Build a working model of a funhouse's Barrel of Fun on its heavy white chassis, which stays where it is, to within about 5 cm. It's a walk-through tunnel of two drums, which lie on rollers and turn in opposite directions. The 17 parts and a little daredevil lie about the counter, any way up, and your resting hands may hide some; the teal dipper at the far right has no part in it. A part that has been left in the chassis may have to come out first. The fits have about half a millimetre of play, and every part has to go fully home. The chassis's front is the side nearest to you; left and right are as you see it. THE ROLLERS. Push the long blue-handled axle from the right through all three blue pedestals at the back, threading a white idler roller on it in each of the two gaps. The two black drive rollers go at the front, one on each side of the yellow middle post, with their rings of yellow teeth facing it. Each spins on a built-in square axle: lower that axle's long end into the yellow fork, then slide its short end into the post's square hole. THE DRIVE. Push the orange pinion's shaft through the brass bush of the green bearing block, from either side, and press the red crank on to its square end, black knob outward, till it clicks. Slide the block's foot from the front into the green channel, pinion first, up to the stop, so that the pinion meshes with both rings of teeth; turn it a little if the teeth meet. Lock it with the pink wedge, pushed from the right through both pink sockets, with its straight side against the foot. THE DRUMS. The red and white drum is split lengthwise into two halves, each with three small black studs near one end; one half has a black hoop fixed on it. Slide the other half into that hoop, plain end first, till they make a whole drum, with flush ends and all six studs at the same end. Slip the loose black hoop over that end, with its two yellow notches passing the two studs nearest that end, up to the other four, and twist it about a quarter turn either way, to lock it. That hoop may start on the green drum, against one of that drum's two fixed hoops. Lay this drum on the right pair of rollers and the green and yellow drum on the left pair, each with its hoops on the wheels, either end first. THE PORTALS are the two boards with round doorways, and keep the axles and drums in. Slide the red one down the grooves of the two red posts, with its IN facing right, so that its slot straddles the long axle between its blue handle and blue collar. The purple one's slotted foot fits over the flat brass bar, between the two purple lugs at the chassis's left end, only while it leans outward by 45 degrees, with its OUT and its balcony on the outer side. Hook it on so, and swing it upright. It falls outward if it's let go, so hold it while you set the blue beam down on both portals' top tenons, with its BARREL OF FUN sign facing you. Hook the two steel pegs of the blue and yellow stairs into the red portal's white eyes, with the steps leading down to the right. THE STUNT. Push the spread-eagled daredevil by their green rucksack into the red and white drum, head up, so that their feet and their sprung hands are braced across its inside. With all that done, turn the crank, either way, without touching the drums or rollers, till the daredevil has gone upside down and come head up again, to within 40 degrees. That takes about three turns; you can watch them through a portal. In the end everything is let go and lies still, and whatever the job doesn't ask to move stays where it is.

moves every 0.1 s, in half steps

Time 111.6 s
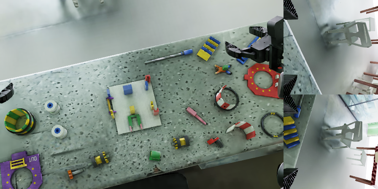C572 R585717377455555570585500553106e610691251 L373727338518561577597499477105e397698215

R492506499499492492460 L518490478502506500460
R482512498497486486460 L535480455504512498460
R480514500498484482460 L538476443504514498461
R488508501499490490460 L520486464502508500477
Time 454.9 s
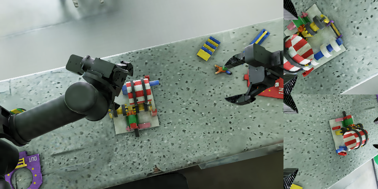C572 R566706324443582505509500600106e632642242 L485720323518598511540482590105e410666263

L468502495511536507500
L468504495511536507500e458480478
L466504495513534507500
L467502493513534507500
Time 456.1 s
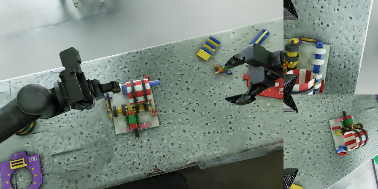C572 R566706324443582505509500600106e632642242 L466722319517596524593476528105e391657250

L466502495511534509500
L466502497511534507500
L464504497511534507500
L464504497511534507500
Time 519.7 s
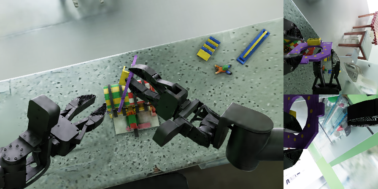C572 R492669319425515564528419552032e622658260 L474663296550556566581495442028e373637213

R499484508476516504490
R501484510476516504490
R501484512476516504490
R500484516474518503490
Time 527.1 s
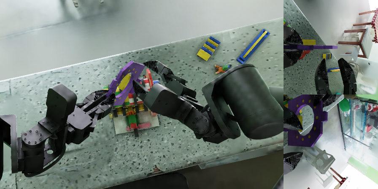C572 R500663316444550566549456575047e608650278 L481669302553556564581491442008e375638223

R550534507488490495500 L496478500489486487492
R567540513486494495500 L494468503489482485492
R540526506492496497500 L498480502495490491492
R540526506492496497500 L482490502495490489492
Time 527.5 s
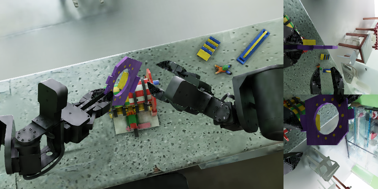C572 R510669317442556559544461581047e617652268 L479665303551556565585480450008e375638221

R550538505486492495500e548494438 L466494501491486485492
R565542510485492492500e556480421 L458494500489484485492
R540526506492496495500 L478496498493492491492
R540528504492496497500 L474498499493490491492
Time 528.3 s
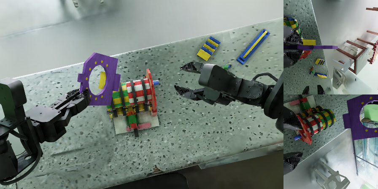C572 R528681319440568542531471591047e631642245 L465664303549555568587460470008e372640204

R550540505486492497500 L462502496489486487492
R567546511484492494500 L448502499489482485492
R544534504488496495500 L470502499493490489492
R540532506488496497500 L470502501493490489492
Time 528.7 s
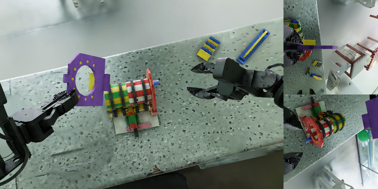C572 R538687320439572533525478594047e632635239 L457664302547555569585451481008e372641197

R550538505486492497500 L462502498489486485492
R567548509484494494500 L450502499487482485492
R540532504490496495500 L472502499493490491492
R540530506490496497500 L476512500493490491492
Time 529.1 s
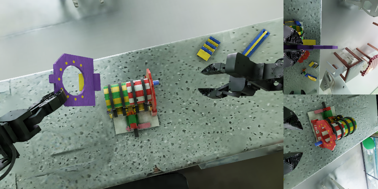C572 R547694321440577524519485597047e633634238 L449664302546555570582443492008e373642191

R552536505486492497500 L472522499489486485492
R565546510484492494500 L466526499488484483492
R535530507490496497500 L480516498491490491492
R534530505490496497500 L488528499496496496492
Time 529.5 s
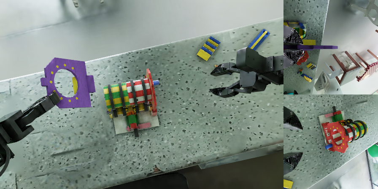C572 R557700323442580514513492599047e632636239 L444668302544556570577436502008e374642186

R550536503486490497500 L490546499498498496492
R561544510484492496500 L486560497494496495492
R535530507490496497500 L496536496
R508512503 L502544496496498498492
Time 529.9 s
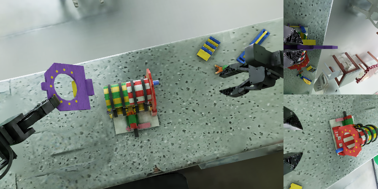C572 R566706324443582505508499600047e632641242 L442677303544556570576435505008e374643184

L504562498498498498492
L505578494494498495492e500492498
L505552494494498495492e500492500
L503552494
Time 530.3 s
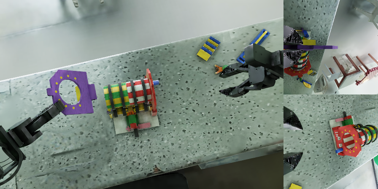C572 R566706324443582505508499600047e632641242 L441689303544556570574434507008e374642184

L502562498498498498492
L507578493494496495492
L509554493496498496492
L509554493496500496492
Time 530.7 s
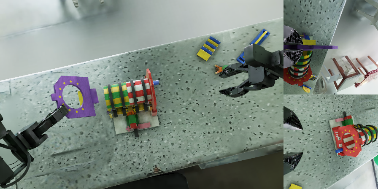C572 R565706324443582505508500600047e632641242 L441700302543556571573432509008e374644185

L506564499496498496492
L504574496494498495492
L505554494
L502546496496498498492
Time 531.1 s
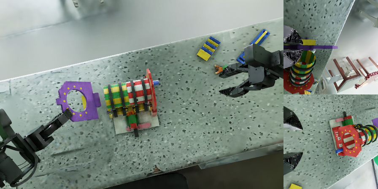C572 R565706324443582505508500600047e632641242 L441712302543556570572431511008e373645188

L504540498
L504538496496498498492
L504532496
L504526498
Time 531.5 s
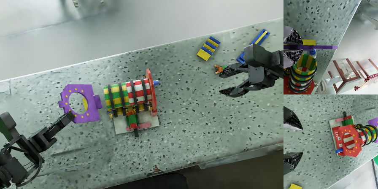C572 R565706324443582505508500600047e632641242 L441719302543557570571431513008e373647191

L504520498
L502516498500500498492
L504516498
L504518498498498498492
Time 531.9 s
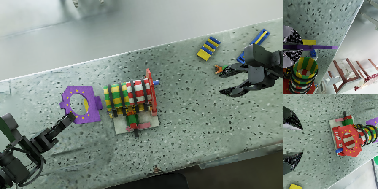C572 R565706324443582505508500600047e632641242 L441722302543557571570430513008e373648192

L504516498
L502512498
L502506498
L504502500
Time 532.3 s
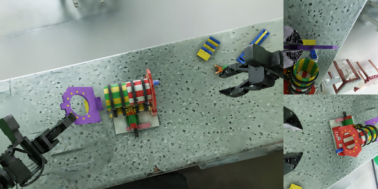C572 R565706324443582505508500600047e632641242 L442724302543557570570430514008e373649193

L504500500
L504500498
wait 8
L504502500
L510504503
L512506501
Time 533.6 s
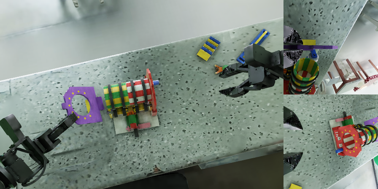C572 R565706324443582505508500600047e632641242 L443724302543557571570430514008e373649194

L512506501
L510506501
L510506501
L508508501
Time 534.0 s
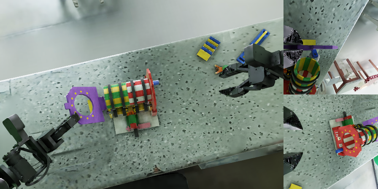C572 R566706324443582505508500600047e632641242 L445725303543557570570430514008e373650196

L508510501
L508510501
L506510501
L506510503
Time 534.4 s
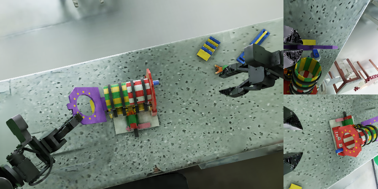C572 R566706324443582505508500600047e632641242 L446727303543557571570430514008e373651197

L508510501
L506506501
L500500500
hold
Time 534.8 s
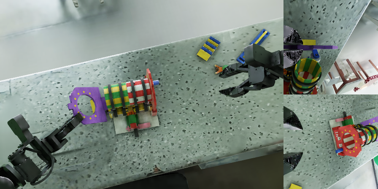C572 R566706324443582505508500600047e632641242 L447728303542557571570430514008e373652198

L500500498
hold
hold
L500500496
L501498492
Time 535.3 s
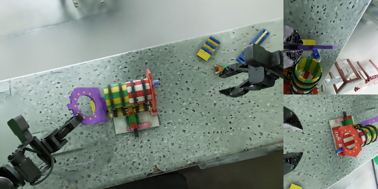C572 R566706324443582505508500600047e632641242 L447728303543557570570430514008e373651198

L501498490
L501498490
L500500496498502500492
L500500500500500500492
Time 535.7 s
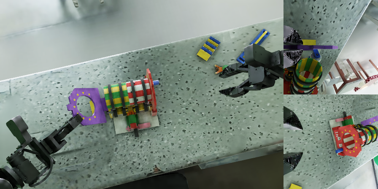C572 R566706324443582505508500600047e632641242 L446727302543557571570430514008e373651197

hold
hold
hold
hold
L500500504496504500492
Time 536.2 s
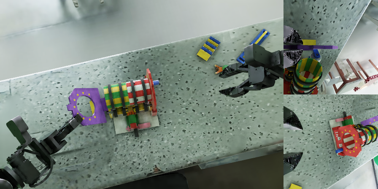C572 R566706324443582505508500600047e632641242 L446727302543557570570430514008e373651197

L497498508494506499492
L497498510494506499492
L500500500500500500492
L500500500500500500492
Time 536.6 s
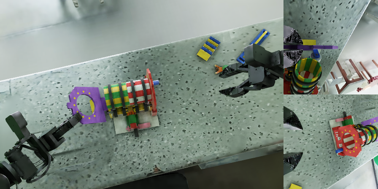C572 R566706324443582505508500600047e632641242 L446727303544558568570430514008e373651198

hold
hold
hold
hold
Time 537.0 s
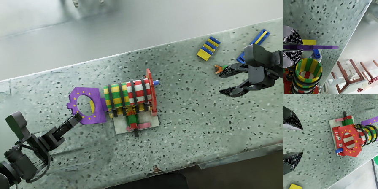C572 R566706324443582505508500600047e632641242 L446727303545559568570430514008e373651198

L498500504498502500492
L497500506496504500492
L497500508494506499492
L497498510494506499492
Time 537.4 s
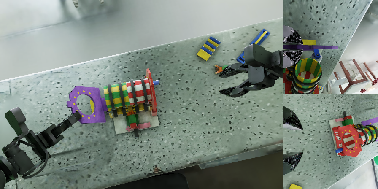C572 R566706324443582505508500600047e632641242 L445727304547560564570430515008e373651199

L497498510496506500492
L497500510496506500492
L503504506
L510508505
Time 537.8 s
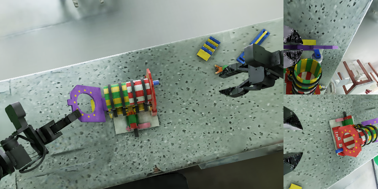C572 R566706324443582505508500600047e632641242 L446727306549562561570430514008e373651202

L508506503
L506508501
L508510503
L506508503
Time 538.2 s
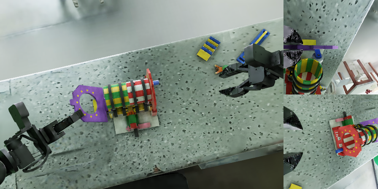C572 R566706324443582505508500600047e632641242 L447729306549562561570430514008e373652203

L506508501
L508510501
L500500500
L500500500
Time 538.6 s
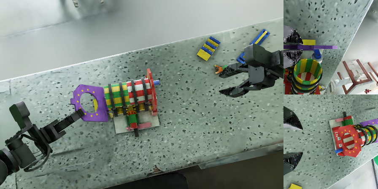C572 R566706324443582505508500600047e632641242 L447729307549561562570430514008e373652204

hold
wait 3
L504506500
L508510501
L500500500
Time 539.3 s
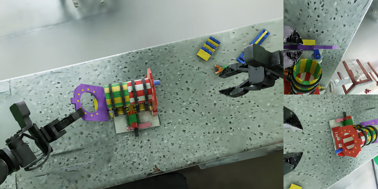C572 R566706324443582505508500600047e632641242 L447729308549561562570430514008e373652204

L500500500
hold
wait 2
L504504500
L506508501
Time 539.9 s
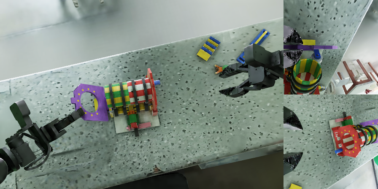C572 R566706324443582505508500600047e632641242 L448729308549562562570430514008e373652205

L500500500
L500500500
hold
hold
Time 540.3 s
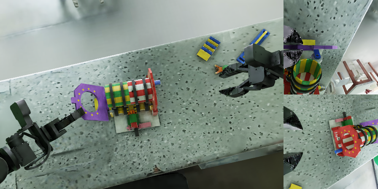C572 R566706324443582505508500600047e632641242 L448729308549562562570430514008e373653205

hold
L500502500500500500514
hold
hold
L498500502502498500495
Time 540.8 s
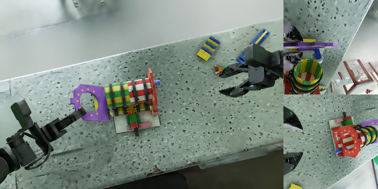C572 R566706324443582505508500600047e632641242 L448729308549562561570430514019e373653205

L498500502502498500492
L500498500500500500493
hold
L498496502
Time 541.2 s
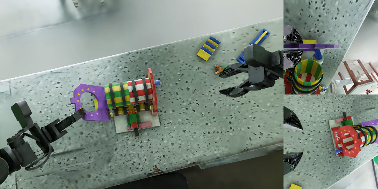C572 R566706324443582505508500600047e632641242 L448730307549562561570430514012e373653205

L498496504
L498496504
L498496504
L498496504
L498496504
L498496504
L498498502
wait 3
L508492503499500510500
L516484504496500520500
L529474507498502522500
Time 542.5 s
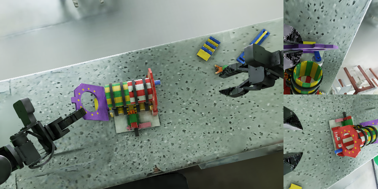C572 R566706324443582505508500600047e632641242 L449728308542568560577438516012e373653208

L531474507498502522500
L532478505496502524500
L532478505496502524500
L534478505498502522500
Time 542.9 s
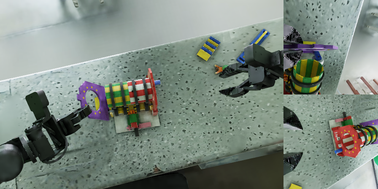C572 R566706324443582505508500600047e632641242 L454725309528577558587454519012e375654217

L534480505498502522500
L534484505496502522500
L536484505496504522500
L535486507496504522500
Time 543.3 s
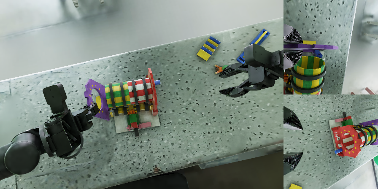C572 R566706324443582505508500600047e632641242 L459722310515582555594470519012e379655229

L533488507496502524500
L529490507498500522500
L527494507498502516500
L522498504497502514500
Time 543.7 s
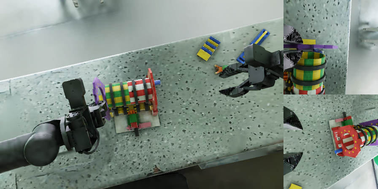C572 R566706324443582505508500600047e632641242 L465720311503585553597484519012e385656242

L510500501497500508500
L510500501499500508500
L510500501497500512500
L518500502497502512500
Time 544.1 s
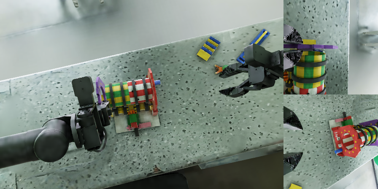C572 R566706324443582505508500600047e632641242 L467720311497586551598492519012e389655248

L516500504499500512500
L510502501499500508500e519474528
L506502501e507474513
hold
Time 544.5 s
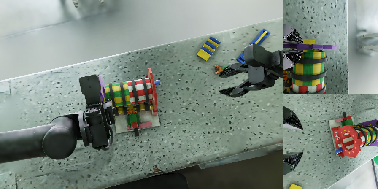C572 R566706324443582505508500600047e632641242 L468720312493586551598496520012e392652252

hold
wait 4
L502500500498500502500
L504500500498500504500
L504498502
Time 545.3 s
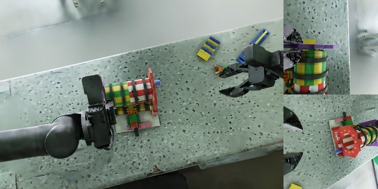C572 R566706324443582505508500600047e632641242 L469720312492586550598498519012e393652253

Le503486506
Le502486504
hold
hold
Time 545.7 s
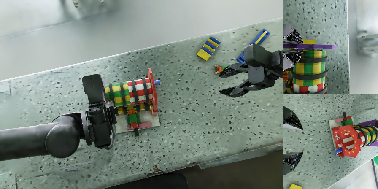C572 R566706324443582505508500600047e632641242 L469720312491586550598498520012e394650254

hold
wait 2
R513506515500516500480
R523514528498532500480
R531518529498538498485
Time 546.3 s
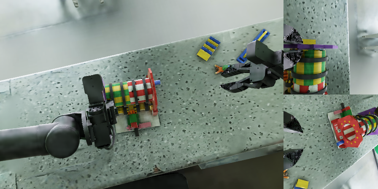C572 R568707328444582513523500597032e632640241 L469720312492586550598498519012e394650254

R531516531498538498494
R531516529496536498500
R529514531498536500500
R527512535500536500500
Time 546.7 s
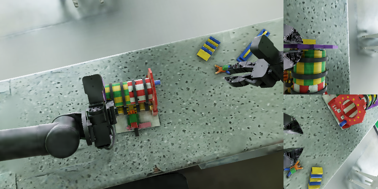C572 R575711335451583527549501587028e632640241 L469720312492586550598498519012e394650254

R531514533498536500500
R529512533498536500500
R529510535500536500500
R527510537500536500500
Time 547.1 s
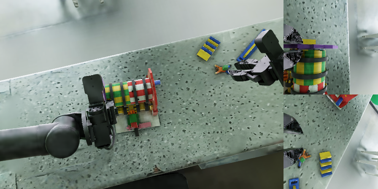C572 R581715341460583538571502571028e632643243 L469720312492586550598498519012e394650254

R529512535498536500500
R527510537498536500500
R527508537500538500500
R527508537500538500500
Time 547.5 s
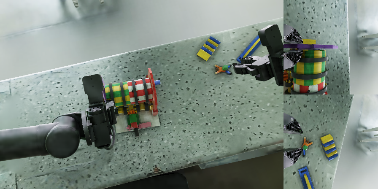C572 R587718348472584546588502548028e630648247 L469720312492586550598498519012e394650254

R529512535500536500500
R527512537500536500500
R529512535498536500500
R527510535498536500500
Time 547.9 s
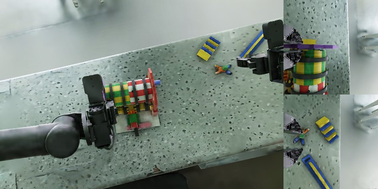C572 R593721355487585551597502523028e628654251 L469720312492586550598498519012e394650254

R527510537500538500500
R525512537500536502500
R527512535500536502500
R529512537500538500500
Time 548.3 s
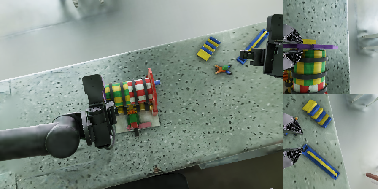C572 R599724362501585552600501495028e624661256 L469720312492586550598498519012e394650254

R527512535498538500500e471540527
R525514535498536502500
R525512537500536502500
R527512535500538500500
